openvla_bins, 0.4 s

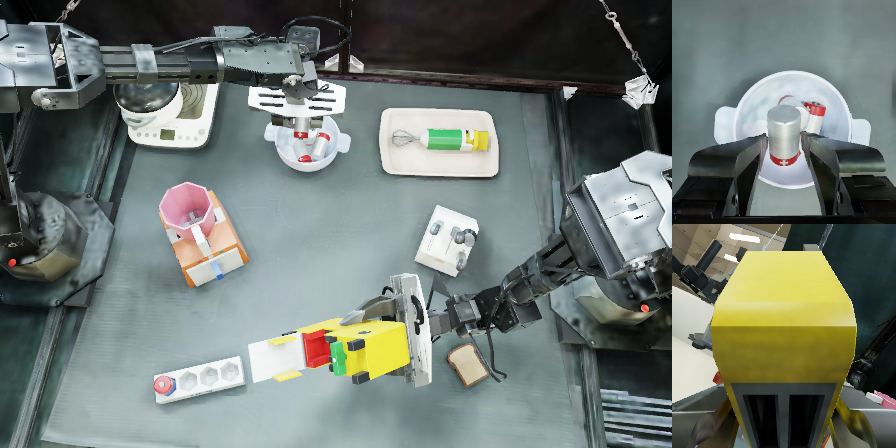R 19 157 707, -93 13 -35, -14 -99 -1, 48. L -61 -174 940, 2 15 99, 100 8 -4, 26. Camera 877, 2 -41 -91

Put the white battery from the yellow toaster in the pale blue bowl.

128 128 128 128 128 128 16 128 129 130 128 128 128 0
